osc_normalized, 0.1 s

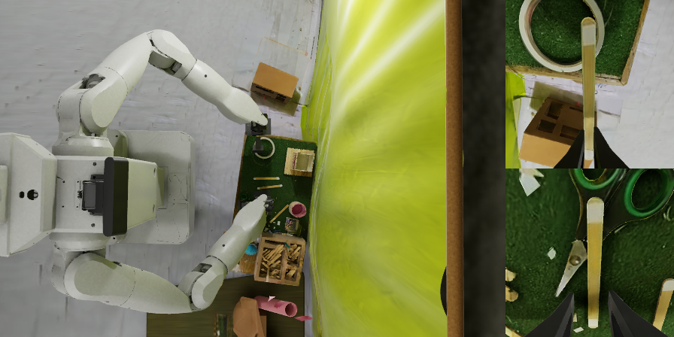R 506 -54 15, 0 0 -100, -12 99 0, 28. L 477 253 100, 0 0 -100, -100 -2 0, 8. Base. Camera 444 45 1999, 1 2 -100, 100 2 1

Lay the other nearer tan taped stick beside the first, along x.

[0.000, 0.000, -0.004, -0.006, 0.003, 0.005, 0.38, 0.000, 0.000, 0.000, 0.000, 0.000, 0.000, 0.85, 0.000, 0.000, 0.000]
